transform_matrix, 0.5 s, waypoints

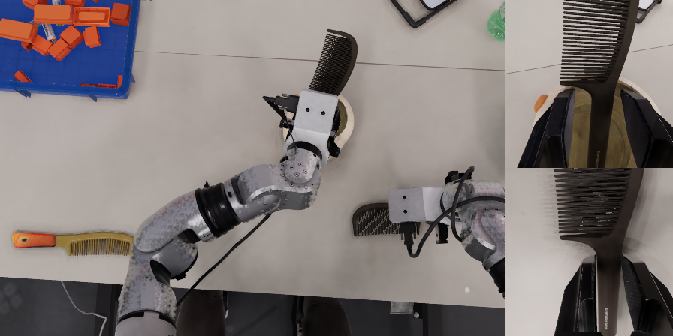R 266 -228 17, 0 0 -100, 99 12 0, 19. L 394 -30 105, 81 -22 -54, -20 -98 9, 34. Camera 142 47 835, 20 2 -98, 11 -99 0
right matrix: -0.122 0.992 -0.004 0.266 0.992 0.122 0.003 -0.228 0.004 -0.003 -1.000 0.017; gripper: 0.019
left matrix: 0.548 -0.203 0.811 0.394 -0.040 -0.975 -0.217 -0.030 0.835 0.087 -0.543 0.105; gripper: 0.034

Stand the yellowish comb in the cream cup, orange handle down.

right matrix: -0.076 0.997 0.019 0.266 0.996 0.076 0.045 -0.229 0.043 0.022 -0.999 0.043; gripper: 0.000
left matrix: 0.566 -0.267 0.780 0.338 -0.117 -0.962 -0.245 0.002 0.816 0.047 -0.576 0.118; gripper: 0.060
